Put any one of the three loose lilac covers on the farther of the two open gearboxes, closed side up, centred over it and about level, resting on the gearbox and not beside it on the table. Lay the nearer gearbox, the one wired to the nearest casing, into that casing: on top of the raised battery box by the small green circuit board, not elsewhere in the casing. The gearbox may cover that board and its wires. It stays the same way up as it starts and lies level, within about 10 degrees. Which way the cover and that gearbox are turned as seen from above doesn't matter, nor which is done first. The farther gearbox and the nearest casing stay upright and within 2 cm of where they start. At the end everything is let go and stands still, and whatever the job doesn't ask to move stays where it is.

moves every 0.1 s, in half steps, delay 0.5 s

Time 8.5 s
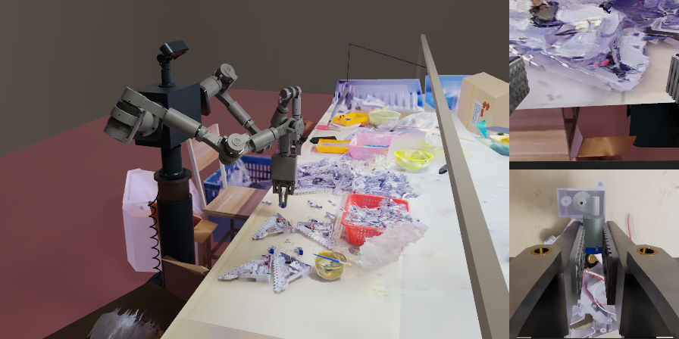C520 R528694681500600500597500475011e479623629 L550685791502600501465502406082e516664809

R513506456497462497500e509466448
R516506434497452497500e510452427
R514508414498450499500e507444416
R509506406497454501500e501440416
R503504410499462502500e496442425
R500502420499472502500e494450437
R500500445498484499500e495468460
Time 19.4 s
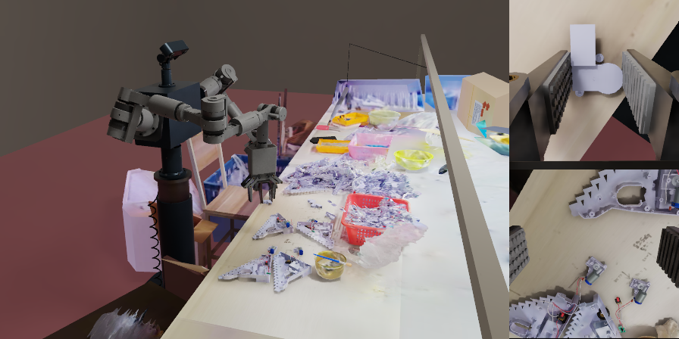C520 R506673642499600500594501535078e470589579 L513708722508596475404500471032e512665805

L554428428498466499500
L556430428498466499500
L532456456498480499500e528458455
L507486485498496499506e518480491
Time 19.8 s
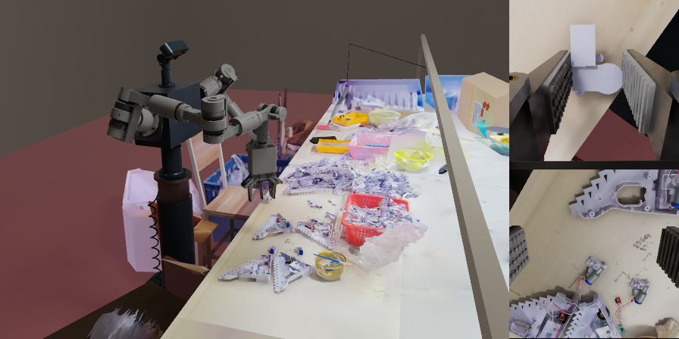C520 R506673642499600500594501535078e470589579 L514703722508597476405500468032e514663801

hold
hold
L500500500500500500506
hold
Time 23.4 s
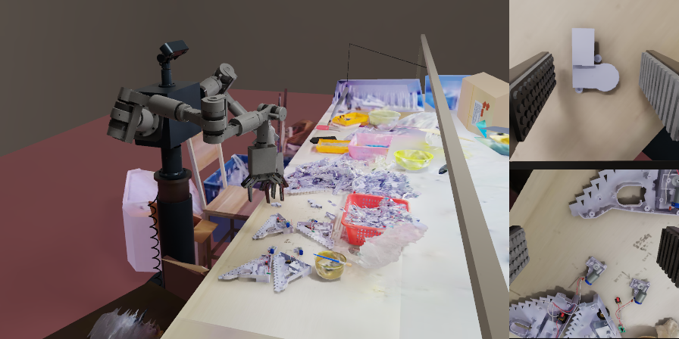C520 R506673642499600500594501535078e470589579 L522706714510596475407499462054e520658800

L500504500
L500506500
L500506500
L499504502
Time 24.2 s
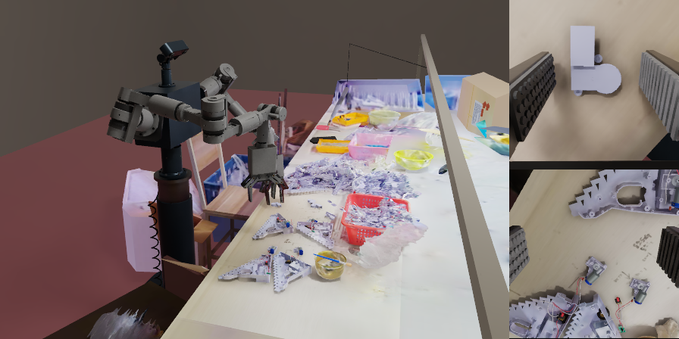C520 R506673642499600500594501535078e470589579 L522708714510596475407499462054e520659800

L501502498500502500495
L501504498500502500495
L502504501500500500495
L502504501500500500492
L500504500500500500493
L500502500500500500494
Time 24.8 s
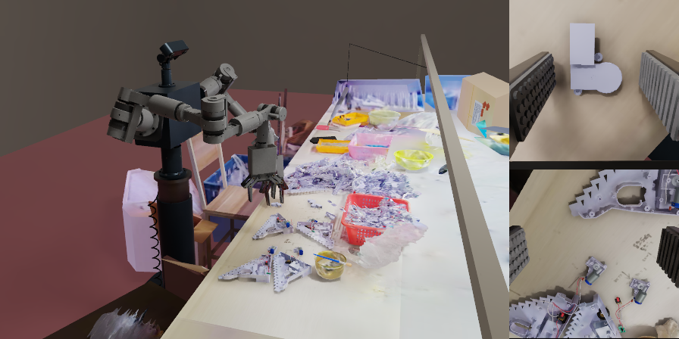C520 R506673642499600500594501535078e470589579 L522708714509596475407499462054e519659801

L500504500
L500504500
L500500500
hold
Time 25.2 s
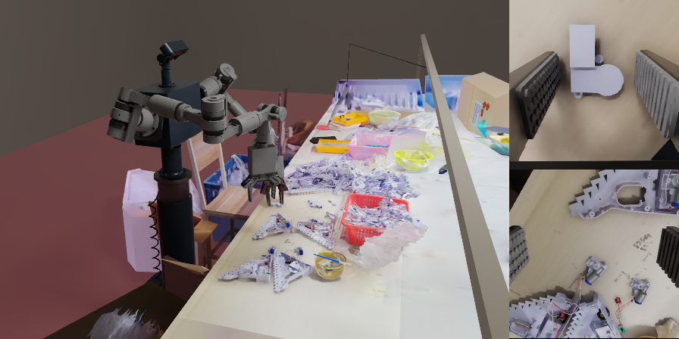C520 R506673642499600500594501535078e470589579 L523709714510596475407500463046e519659801

L500500500
L499498502
L499496502
L497496501
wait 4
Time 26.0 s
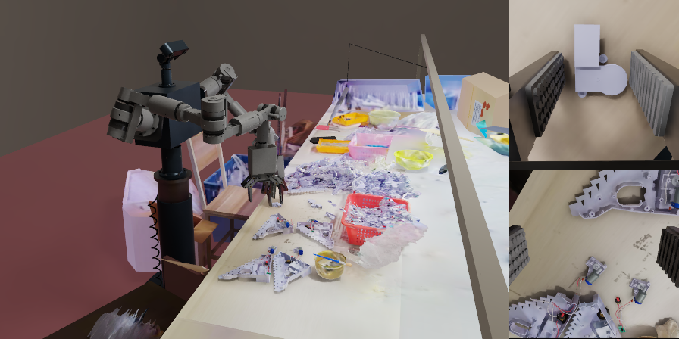C520 R506673642499600500594501535078e470589579 L523709715510596475407500463043e520659801

L498500499500498500495
L498500499500498500495
L498500499500500500492
L498500499500500500492
L500500500500500500492
L500500500500500500492
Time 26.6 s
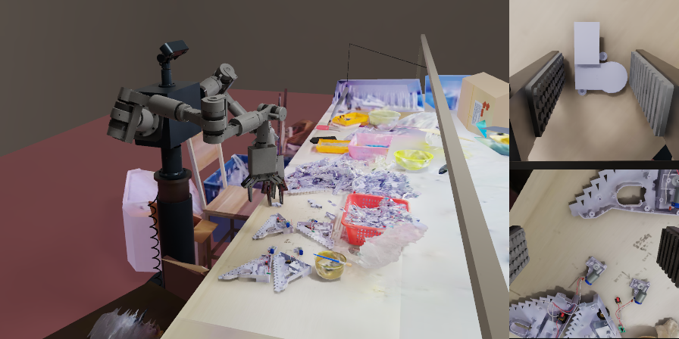C520 R506673642499600500594501535078e470589579 L523709715510596475407500463042e520659801

L498500499500500500492
L500500500500500500495
L498500499500500500495
L498500499500500500506
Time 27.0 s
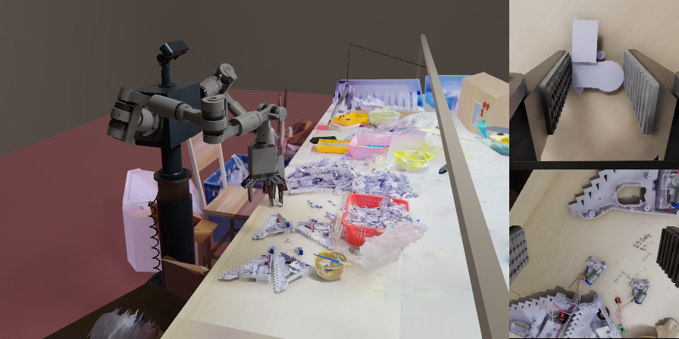C520 R506673642499600500594501535078e470589579 L524709715511596476408501462033e520659801

L500474500
L500448500
L524434466498490499500
L547432436498478499500
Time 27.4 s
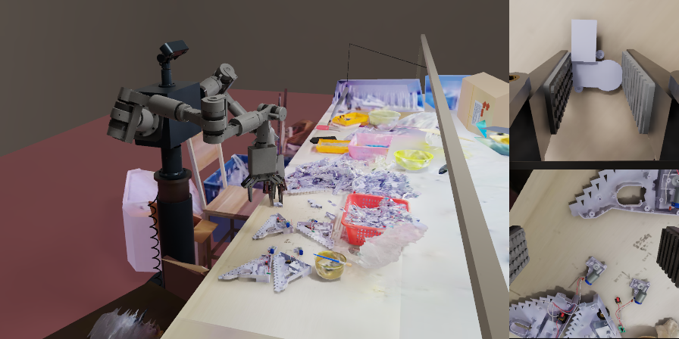C520 R506673642499600500594501535078e470589579 L524708715511596476408501462032e520659801

L554428423498476499500
L553428425500476500500
L530456455500486500500
L507484485
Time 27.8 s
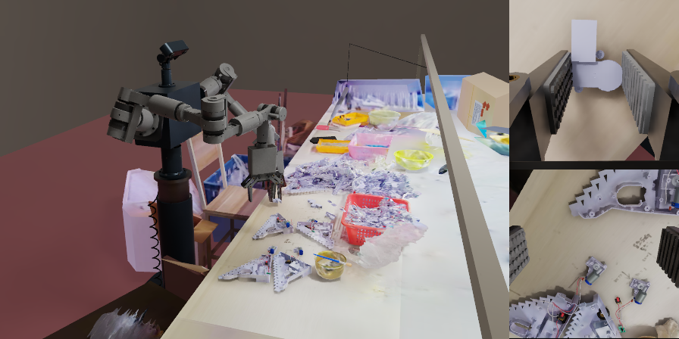C520 R506673642499600500594501535078e470589579 L523703715510597476408500460032e521656798

hold
hold
hold
L498504493500502500500e503496499
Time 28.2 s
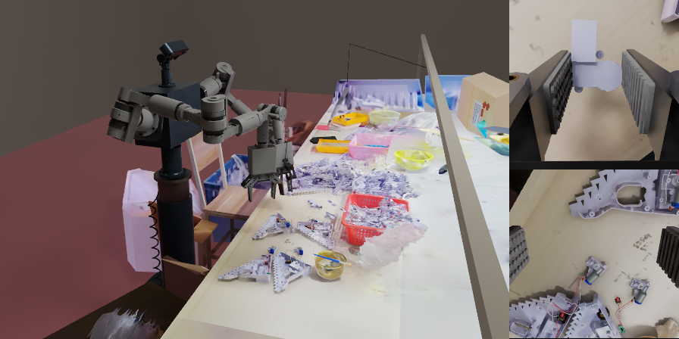C520 R506673642499600500594501535078e470589579 L534689701514597478416500446032e526647782

L491510476502508501500e511480491
L484520459504512501500e521460482
L486530449506514500500e528442474
L498538451508510501500e532428469
L520538454506504500500e532418469
L544534458504496499500e529412470
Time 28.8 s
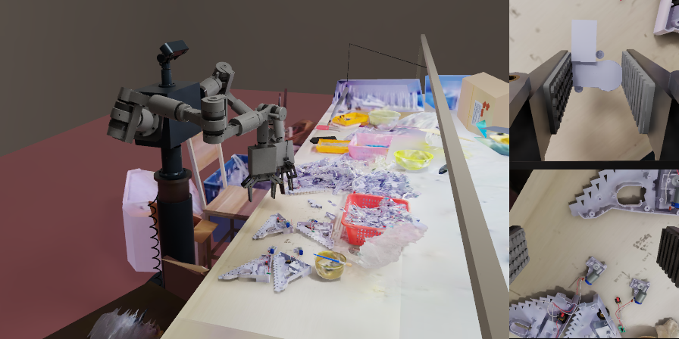C520 R506673642499600500594501535078e470589579 L533689699513597478415499447032e527644779

L568524462501490498500e523412470
L586508464496486494500e517418474
L591494470494484494500e513430479
L580486476494486494500e506444483
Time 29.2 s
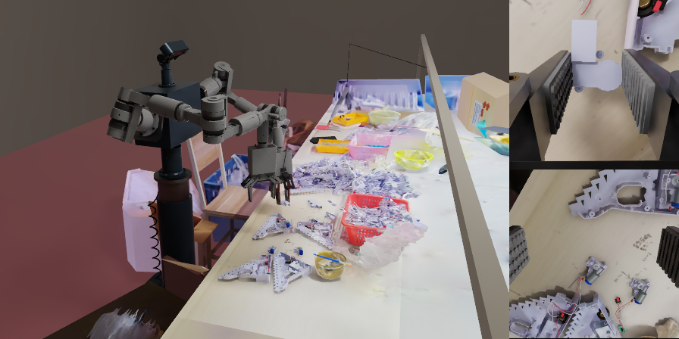C520 R506673642499600500594501535078e470589579 L530696688509598481411499454032e532632774

L551488486496490494500e503468491
L521494494e500488494
hold
hold
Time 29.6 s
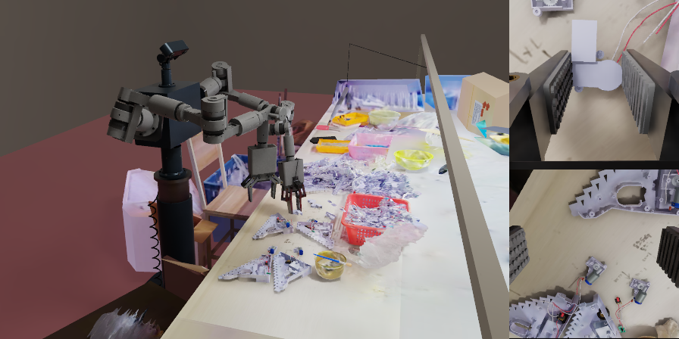C520 R506673642499600500594501535078e470589579 L543701679511597480415498447032e536616769

hold
hold
L503502499
L506506496
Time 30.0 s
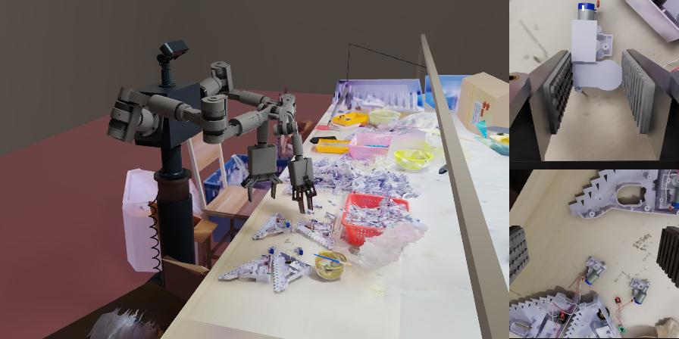C520 R506673642499600500594501535078e470589579 L552699677515597478418499442032e537609767

L506506496
L505506498
L505504498
L505504498
L503504497
L503504499
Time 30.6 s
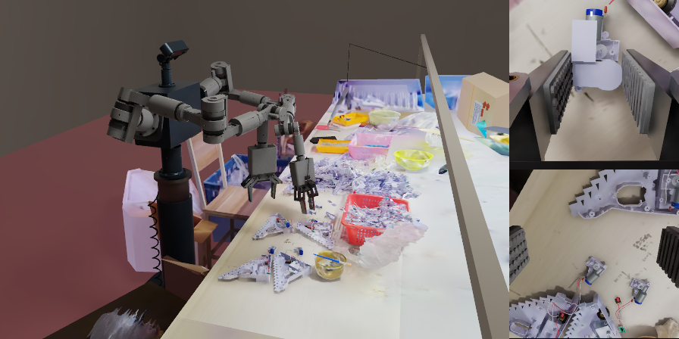C520 R506673642499600500594501535078e470589579 L553699676515596478419499441032e537609767

L503504499
L503504497
L503502497
L503502499
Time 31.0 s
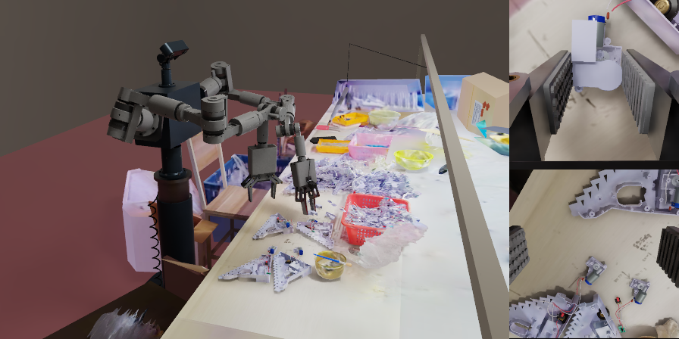C520 R506673642499600500594501535078e470589579 L555700676515596478419499441032e537610766

L503504499
L503504499
L503504499
L503504497
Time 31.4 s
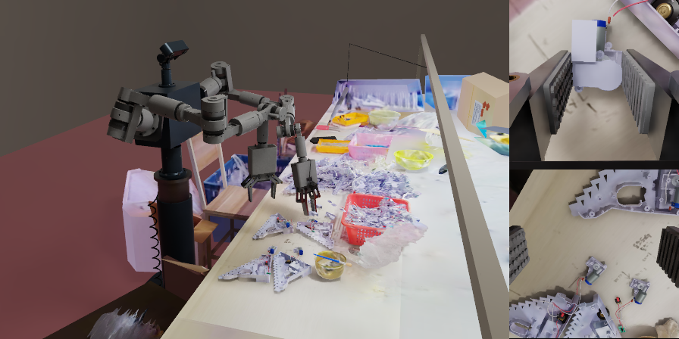C520 R506673642499600500594501535078e470589579 L555700675515596478419499441032e536610765

L503502497
hold
hold
hold
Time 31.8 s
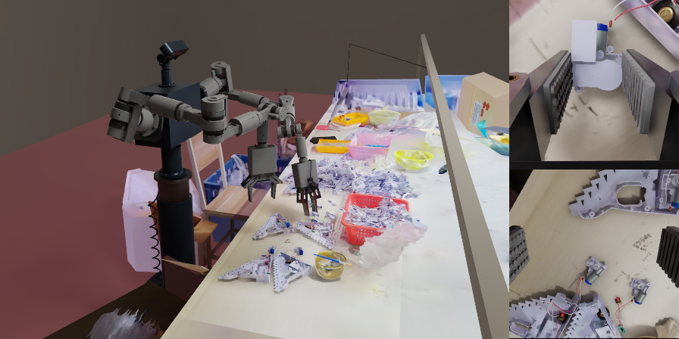C520 R506673642499600500594501535078e470589579 L556701675515596478419499441032e536610765

hold
hold
L498502499502502501500
L498502499502504501500
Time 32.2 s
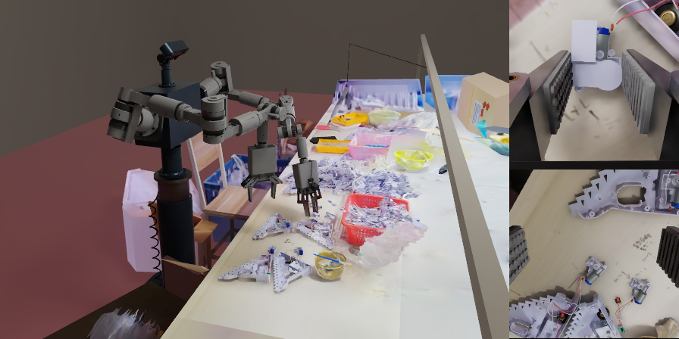C520 R506673642499600500594501535078e470589579 L556701674515596478419499441032e535610764

L497502497
L496502499500502500500
L494502498
L496502499500502500500
L498502499
L498504499
L500504500
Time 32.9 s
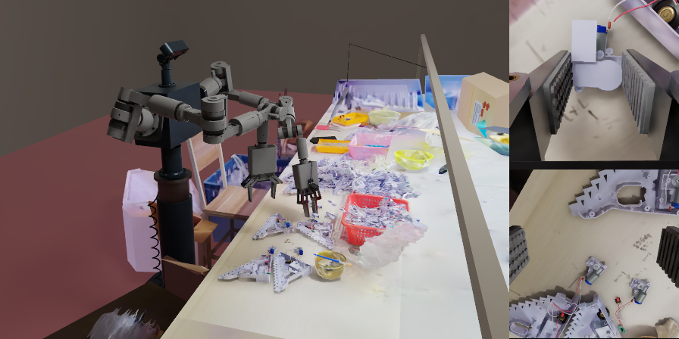C520 R506673642499600500594501535078e470589579 L556702674515597478418500443032e535611763

L500506500
L500506500
L500504500
hold
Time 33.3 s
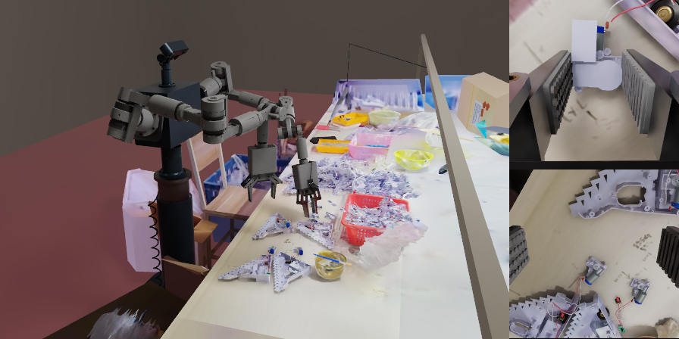C520 R506673642499600500594501535078e470589579 L556702674515597478417500444032e535611763

L501502498
L499504497
L497504497
L497504497
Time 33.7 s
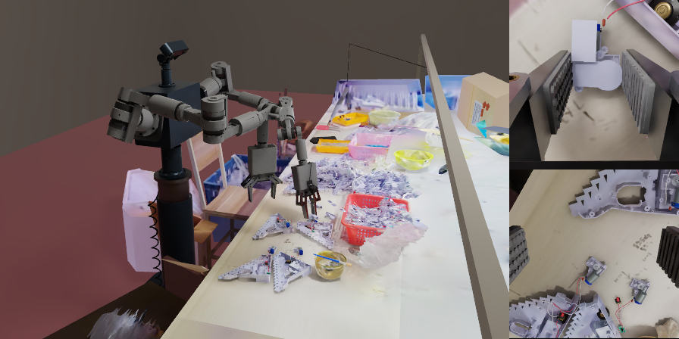C520 R506673642499600500594501535078e470589579 L555703674514597478417500444032e534611763

L497504497
L499502497
hold
L500504500
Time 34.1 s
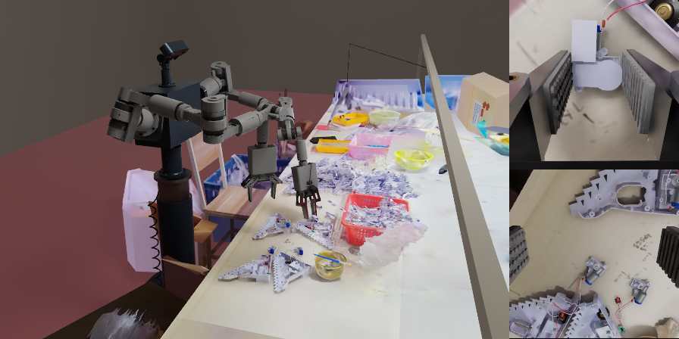C520 R506673642499600500594501535078e470589579 L555704673514597478417500444032e534612763

L498504499
L498504499
L500506500
L500506500
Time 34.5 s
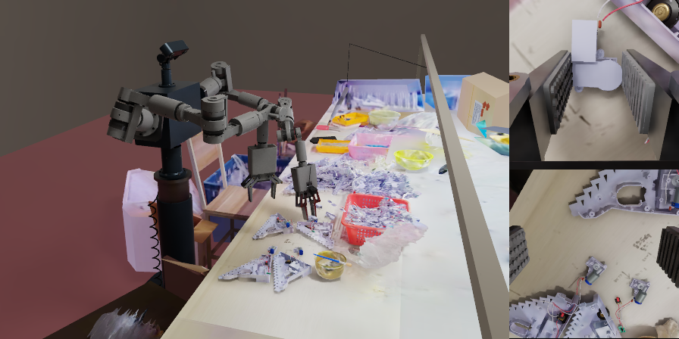C520 R506673642499600500594501535078e470589579 L555704673514597478417500444032e534612762

L500504500e501492498
Le503490499
hold
hold
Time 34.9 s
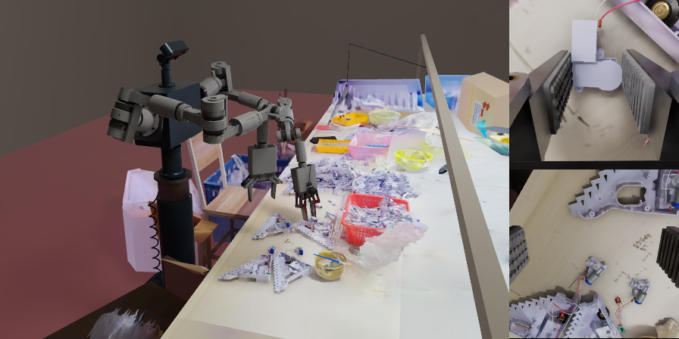C520 R506673642499600500594501535078e470589579 L554705673514597478417500444032e533612762

hold
L500500500500500500518
L500500500500500500518
L500500500500500500515
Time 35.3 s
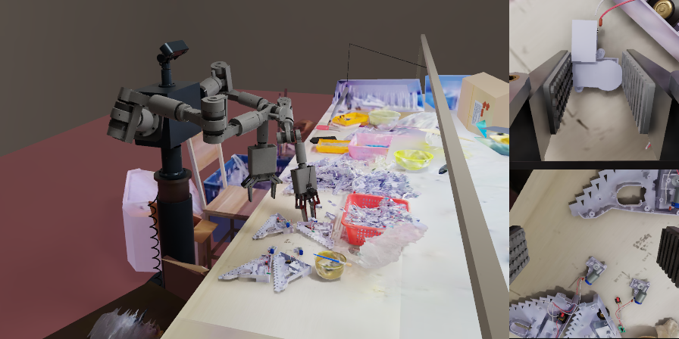C520 R506673642499600500594501535078e470589579 L554706672514597478417500444032e533612761

L500500500500500500505
hold
hold
hold
